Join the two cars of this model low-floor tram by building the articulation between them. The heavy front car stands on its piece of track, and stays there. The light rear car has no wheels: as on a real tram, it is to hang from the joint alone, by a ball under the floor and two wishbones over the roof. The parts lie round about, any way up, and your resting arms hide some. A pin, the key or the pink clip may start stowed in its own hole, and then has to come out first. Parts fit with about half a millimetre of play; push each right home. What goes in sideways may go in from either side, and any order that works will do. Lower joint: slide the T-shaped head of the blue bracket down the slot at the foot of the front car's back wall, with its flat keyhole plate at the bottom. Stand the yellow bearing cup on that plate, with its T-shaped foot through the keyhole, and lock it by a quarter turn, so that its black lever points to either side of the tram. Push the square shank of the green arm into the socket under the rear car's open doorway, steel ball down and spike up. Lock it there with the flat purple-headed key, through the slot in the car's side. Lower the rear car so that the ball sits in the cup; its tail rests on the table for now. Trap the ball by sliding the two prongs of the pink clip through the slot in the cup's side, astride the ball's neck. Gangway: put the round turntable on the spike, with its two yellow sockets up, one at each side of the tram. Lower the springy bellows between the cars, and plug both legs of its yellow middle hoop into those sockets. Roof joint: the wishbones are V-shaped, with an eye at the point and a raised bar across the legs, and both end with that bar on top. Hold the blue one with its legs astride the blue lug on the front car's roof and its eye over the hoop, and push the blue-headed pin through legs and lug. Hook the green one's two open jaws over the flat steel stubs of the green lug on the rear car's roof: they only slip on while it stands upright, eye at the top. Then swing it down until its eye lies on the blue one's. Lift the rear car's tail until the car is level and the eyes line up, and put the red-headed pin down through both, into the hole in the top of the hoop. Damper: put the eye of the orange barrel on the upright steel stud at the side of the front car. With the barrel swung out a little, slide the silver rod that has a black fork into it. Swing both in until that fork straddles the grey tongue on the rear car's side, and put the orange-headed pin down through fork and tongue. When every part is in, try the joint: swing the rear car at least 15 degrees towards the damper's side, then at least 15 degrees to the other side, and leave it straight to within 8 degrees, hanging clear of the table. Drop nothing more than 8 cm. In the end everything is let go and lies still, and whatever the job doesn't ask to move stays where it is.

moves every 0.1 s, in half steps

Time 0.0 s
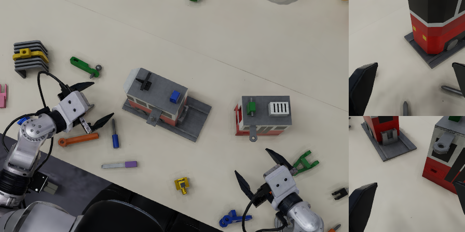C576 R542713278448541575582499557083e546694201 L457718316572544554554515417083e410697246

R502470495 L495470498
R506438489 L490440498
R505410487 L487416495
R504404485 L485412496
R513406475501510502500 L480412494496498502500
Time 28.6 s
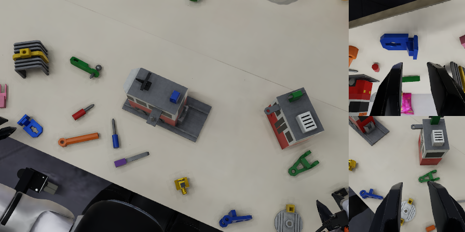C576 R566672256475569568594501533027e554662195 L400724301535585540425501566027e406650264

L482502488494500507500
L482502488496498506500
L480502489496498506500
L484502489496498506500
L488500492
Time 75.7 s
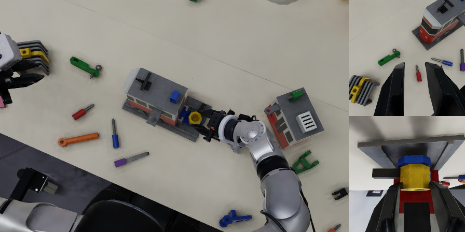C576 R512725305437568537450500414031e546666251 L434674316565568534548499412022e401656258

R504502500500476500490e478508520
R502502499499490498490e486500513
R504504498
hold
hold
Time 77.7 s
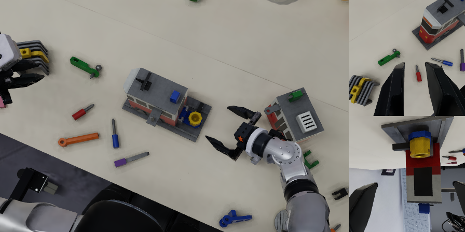C576 R525712300434549557434497425082e554660240 L434674316565568534548499412022e401656258

R537430505527564547500
R539434505527566547500
R543438507525568546500
R546440506524570544500
R548444505519572544500
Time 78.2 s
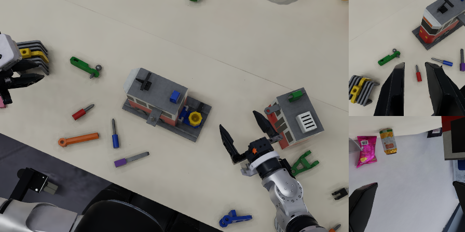C576 R535702300462521590408479466082e558662228 L434674316565568534548499412022e401656258

R552448503519572544500
R554452503516572546500
R555454502514572546500
R552458499513570549500
R553464496512570552500
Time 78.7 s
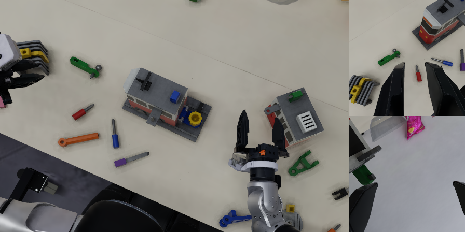C576 R546695300511509599415450514082e558666227 L434674316565568534548499412022e401656258

R557470495508568553500
R557472495506568554500e493524518
R556474493505566557500e494522520
R550474495508562558500
R548468499511560559500
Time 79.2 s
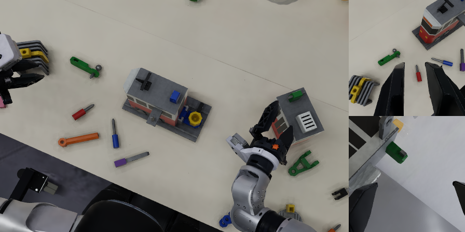C576 R557692299551521583457423546082e557670232 L434674316565568534548499412022e401656258

R550480495507560565500
R550486493504558568500
R548490494503554571500e495504513
R542490497504550573500e495508509
R539488500505546572500
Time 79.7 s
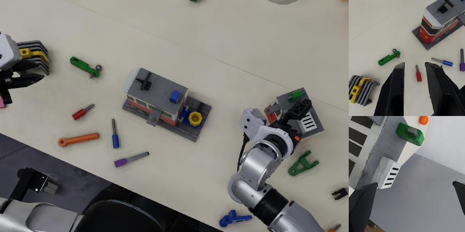C576 R566692298562552558520418553082e555670237 L434674316565568534548499412022e401656258

R536488502507542576500
R531496502506538578500
R526498504507532580500
R521504504506528583500
R513504505508522584500
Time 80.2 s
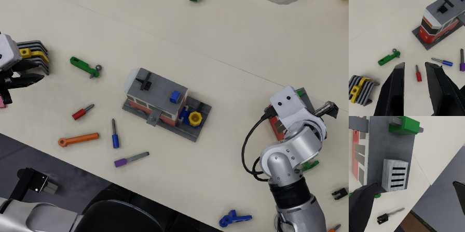C576 R572694298535582545574446541082e554669239 L434674316565568534548499412022e401656258

R507506506508518584500
R501508506507510580500
R495510509506506574500
R492512506506502559500
R491510504505500546500
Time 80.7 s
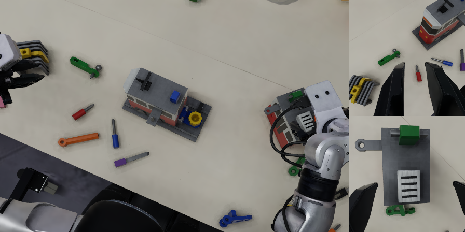C576 R571698299492589545594491533082e552667243 L434674316565568534548499412022e401656258

R491516510504498529500e494484511
R492522517503498516500e491488515
R494518511501498506500
R500506504
R502494504
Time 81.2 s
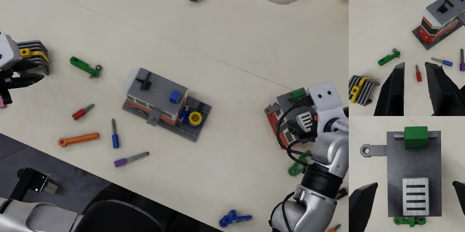C576 R570702301482587546594502535082e551666245 L434674316565568534548499412022e401656258

R500494504
R501494502
R501494502
R501494502
R501496502
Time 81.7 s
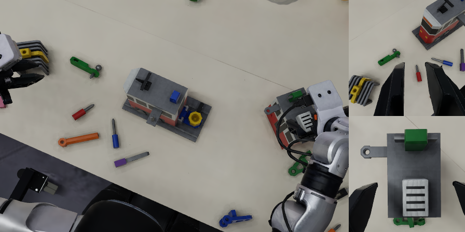C576 R570701301482587546594501535082e551666245 L434674316565568534548499412022e401656258

hold
hold
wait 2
R498508505
R496520511
R494526516
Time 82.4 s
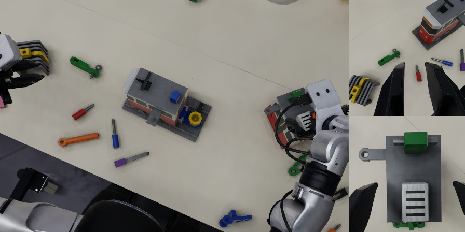C576 R569702302482587546594501535082e550666245 L434674316565568534548499412022e401656258

R496526515
R496518511
R498516510
R498514510
R495516509
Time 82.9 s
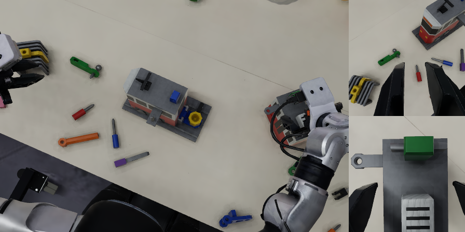C576 R568707305482587546594501535082e548667248 L434674316565568534548499412022e401656258

R497514508
R497514508
R497516508
R499512507
R500506504
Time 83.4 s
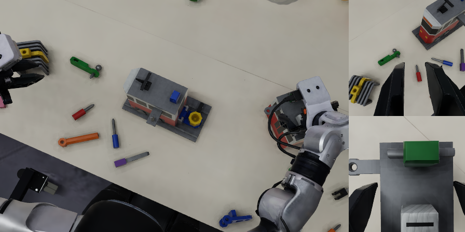C576 R568710307482587546594501534082e546667251 L434674316565568534548499412022e401656258

hold
hold
hold
R500502500499500498460
R500502500499500498460
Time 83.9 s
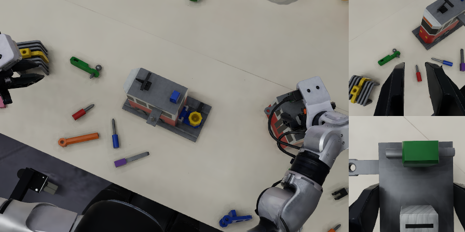C576 R568710307482587546594501534068e546667251 L434674316565568534548499412022e401656258

R500500500500500500460
R500500500500498500460
R500500500500500500460
R500500500500500500460
hold
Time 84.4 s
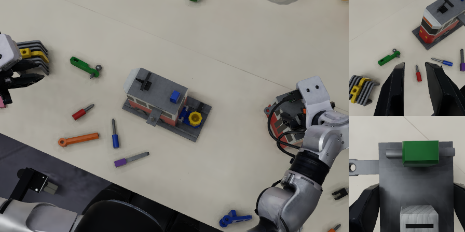C576 R568710307482587546594501535068e545667251 L434674316565568534548499412022e401656258

hold
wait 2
L485516515505492498500
L472532532514482496500
L457562545520476491500
L450584550522476490500
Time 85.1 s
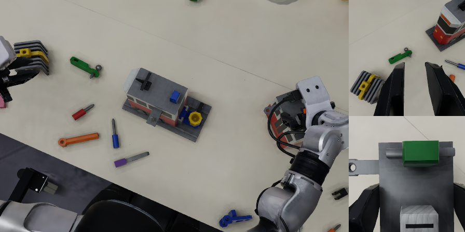C576 R568710307482587546594501535068e545667251 L429681322562563547557504418022e400660256

L461604541519492494500
L470618531517504499500
L497618512510526513500
L516620497505542526500
L537606486500554544500
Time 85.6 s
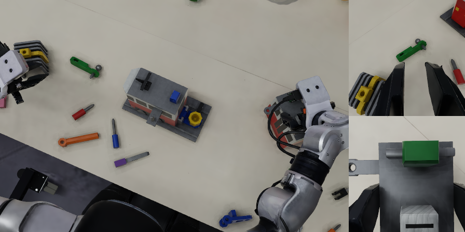C576 R568710307482587546594501535068e545667251 L427703327565561546546517413022e401668259

L546598480496560554500
L547576482495558563500
L543568483495556568500
L535558491493550573500
L529548502494546577500
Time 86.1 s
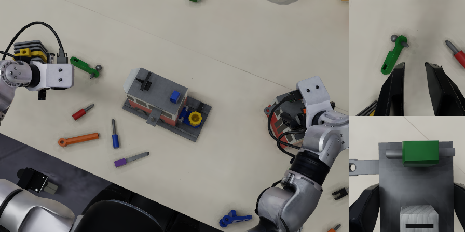C576 R568710307482587546594501535068e545667251 L440715326546586521495526404022e408669271

L521544513493540579500
L513540520492536582500
L508522534494530577500
L496516541495522574500
L493510538495518563500
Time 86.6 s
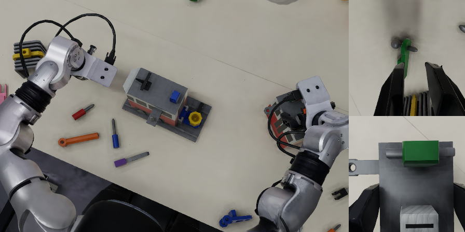C576 R568710307482587546594501535068e545667251 L446720333501599511459511409022e423673285

L492504536497514554500
L487514525498508536500
L488526518499506522500
L490516513500502511500e518494507
L499502512502502505500e511488506
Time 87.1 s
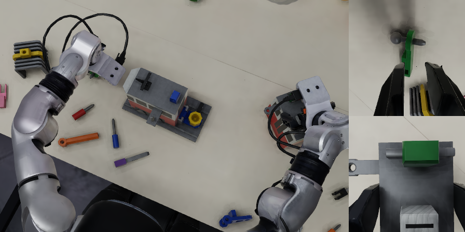C576 R568710307482587546594501535068e546667251 L444725337480598509453499412022e433674290

L505494507
L502494504
L503490507
L505490507
L504492505
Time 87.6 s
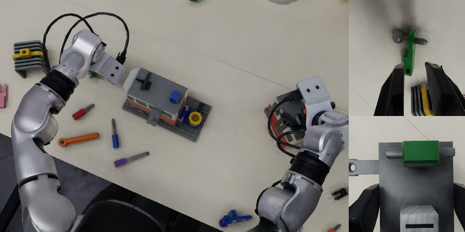C576 R568710307482587546594501535068e546667251 L444724337479597510453499412022e434672290

L503496503
L501496502
hold
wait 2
L499512503
L499522503
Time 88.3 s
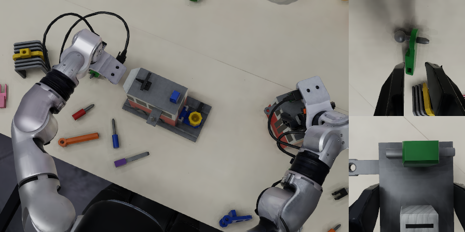C576 R568710307482587546594501535068e546667251 L444724338480597510453500412022e434672290

L497530503
L496534500
L496526500
L494522501
L496522500
